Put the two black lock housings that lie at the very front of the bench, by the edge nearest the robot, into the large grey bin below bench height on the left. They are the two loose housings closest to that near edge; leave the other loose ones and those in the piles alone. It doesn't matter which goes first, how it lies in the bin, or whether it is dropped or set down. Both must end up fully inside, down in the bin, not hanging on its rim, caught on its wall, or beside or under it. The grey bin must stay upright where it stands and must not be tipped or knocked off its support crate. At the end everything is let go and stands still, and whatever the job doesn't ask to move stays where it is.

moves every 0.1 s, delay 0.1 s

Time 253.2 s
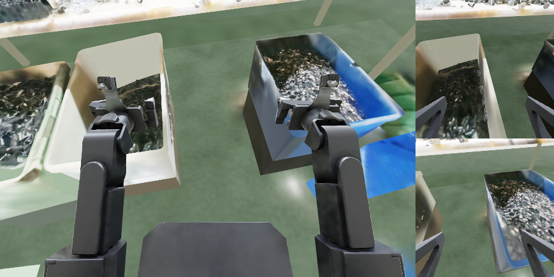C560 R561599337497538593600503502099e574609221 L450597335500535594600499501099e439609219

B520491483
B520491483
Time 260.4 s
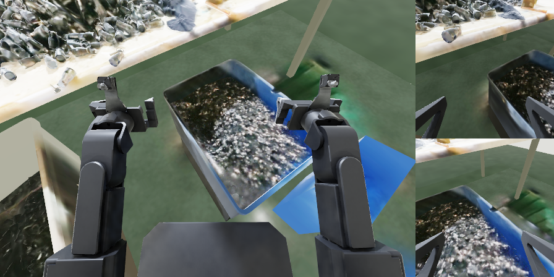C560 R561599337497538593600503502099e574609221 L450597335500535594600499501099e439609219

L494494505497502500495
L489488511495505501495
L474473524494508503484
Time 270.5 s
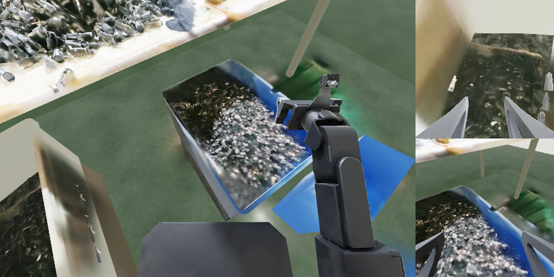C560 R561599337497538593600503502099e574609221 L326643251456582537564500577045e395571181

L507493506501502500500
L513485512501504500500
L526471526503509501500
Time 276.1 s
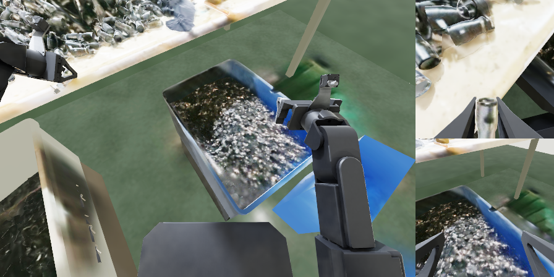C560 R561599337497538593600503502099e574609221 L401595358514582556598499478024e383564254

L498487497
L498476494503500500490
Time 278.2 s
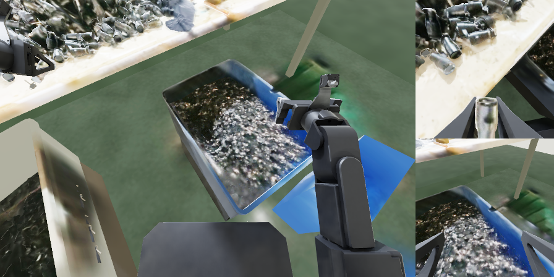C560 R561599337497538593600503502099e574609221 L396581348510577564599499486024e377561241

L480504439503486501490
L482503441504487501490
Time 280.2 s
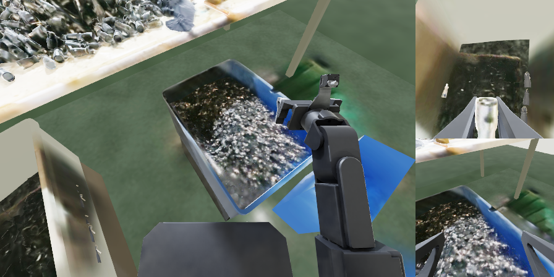C560 R561599337497538593600503502099e574609221 L333632259457580542570501571024e396570178

L483529477498492497490
L489523483498493497490
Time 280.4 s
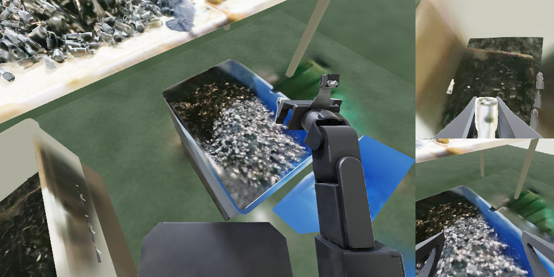C560 R561599337497538593600503502099e574609221 L328638253456581539566501575024e396571179

L496514493499497498523
L499508498500499499523
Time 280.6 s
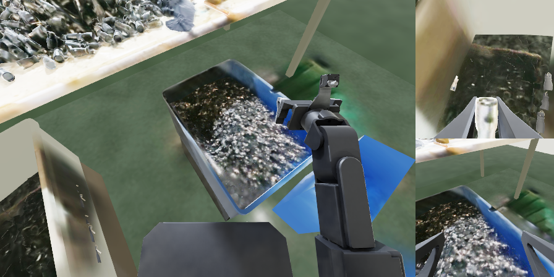C560 R561599337497538593600503502099e574609221 L326640250455582536563501577024e396572179

L500505500500499499521
L501505500
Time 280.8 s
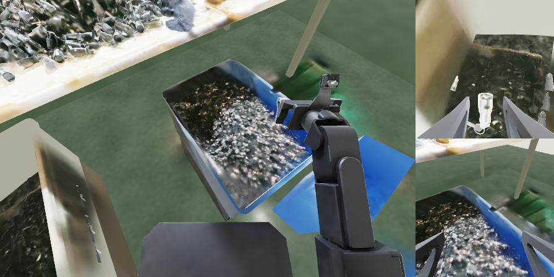C560 R561599337497538593600503502099e574609221 L326641250455581536563501577044e396572179

L501505500
L501505501
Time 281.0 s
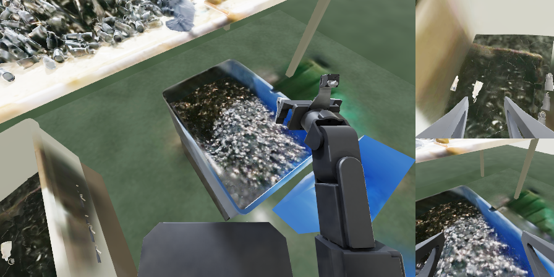C560 R561599337497538593600503502099e574609221 L326641250455582536563501577045e396572179

L501504500
L501504499
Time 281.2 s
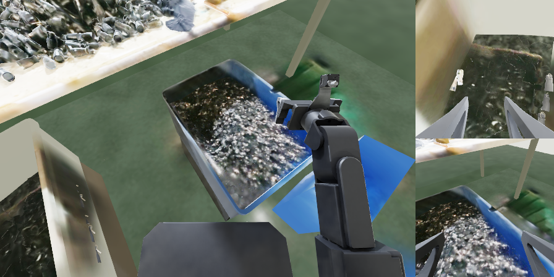C560 R561599337497538593600503502099e574609221 L326641250455582536563500578045e396572180

L501503500
L501502500
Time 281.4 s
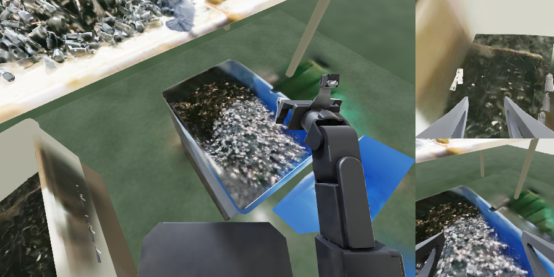C560 R561599337497538593600503502099e574609221 L326641250455582536563500578045e396573180

hold
hold
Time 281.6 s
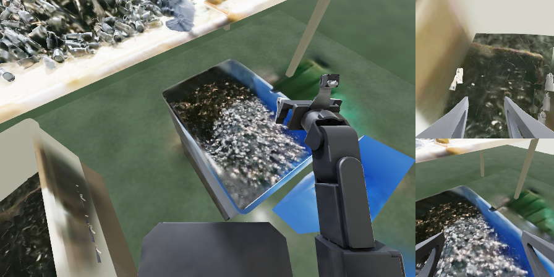C560 R561599337497538593600503502099e574609221 L326642250455582536563500578045e396573180

hold
L504491498500500500505
L507482496500500500505
L512464495502501501511
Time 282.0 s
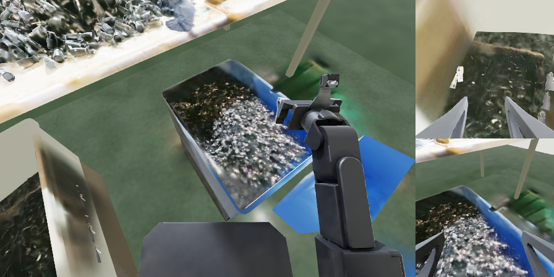C560 R561599337497538593600503502099e574609221 L327641250456583535562500578048e396572179

L514452490502501502509
L518449488501501502514
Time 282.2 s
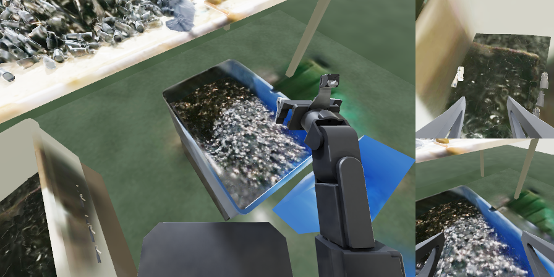C560 R561599337497538593600503502099e574609221 L328634249456583535562500578054e397570176

L520450490501501501510
L516457494502502502510
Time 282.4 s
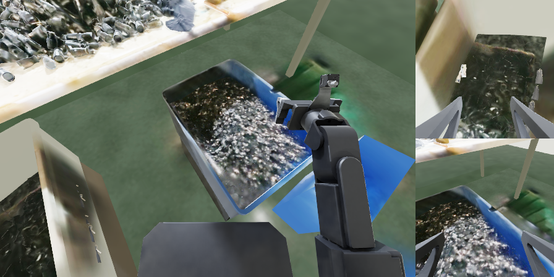C560 R561599337497538593600503502099e574609221 L331625246456583534562500578063e399567171

L512466495502501502505
L508483494
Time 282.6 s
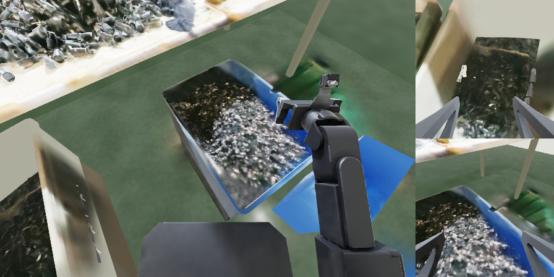C560 R561599337497538593600503502099e574609221 L334617246456582536563500578068e400564167

L504492495
L502498495
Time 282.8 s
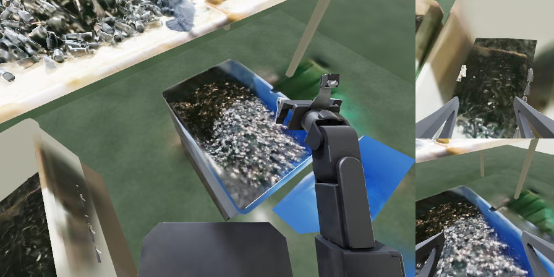C560 R561599337497538593600503502099e574609221 L335615246456582536563500577069e401564166

L502499494
L502499494
L502499494
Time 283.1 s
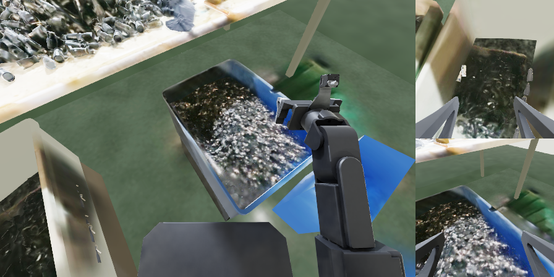C560 R561599337497538593600503502099e574609221 L335615246456582536563500577069e401564166

L501499496
L500498499
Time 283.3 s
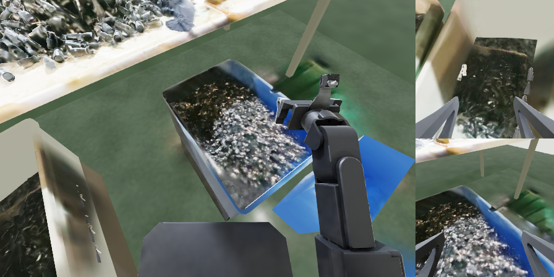C560 R561599337497538593600503502099e574609221 L335615245456582536563500578069e402564165

hold
hold
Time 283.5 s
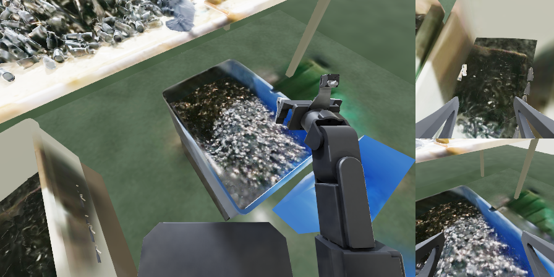C560 R561599337497538593600503502099e574609221 L335614245455582536563500578069e402564165

hold
hold
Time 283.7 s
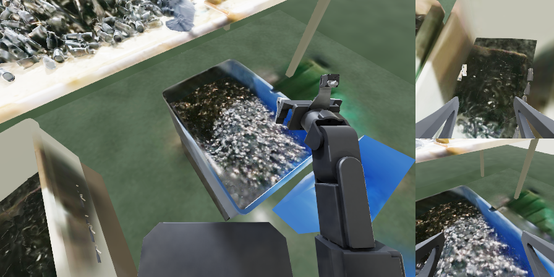C560 R561599337497538593600503502099e574609221 L335614245455582536563500578069e402564165

hold
hold
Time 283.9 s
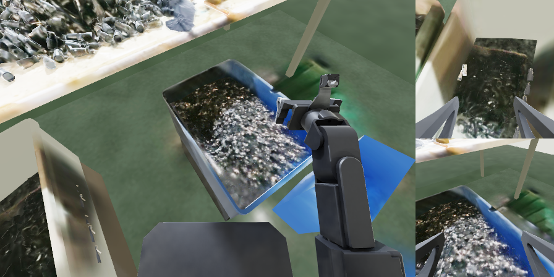C560 R561599337497538593600503502099e574609221 L335614245455582536563500578069e402563165

hold
hold
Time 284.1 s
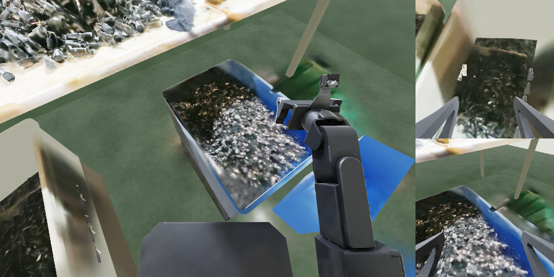C560 R561599337497538593600503502099e574609221 L335614245455582536563500578069e402563165

hold
hold
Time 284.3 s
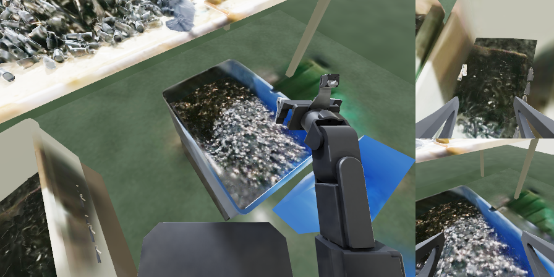C560 R561599337497538593600503502099e574609221 L335614245455582536563500578069e402563165

hold
hold
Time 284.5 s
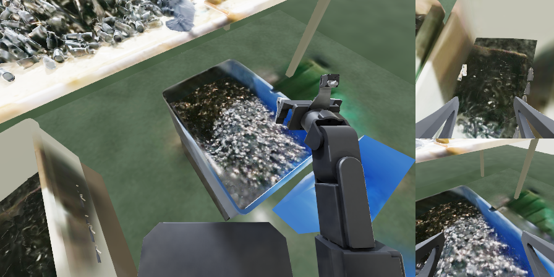C560 R561599337497538593600503502099e574609221 L335614245455582536563500578069e402563165

hold
hold
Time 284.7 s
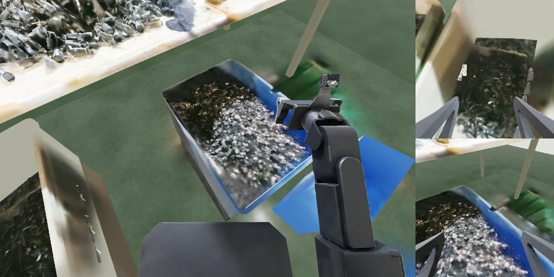C560 R561599337497538593600503502099e574609221 L335614245455582536563500578069e402563165

done
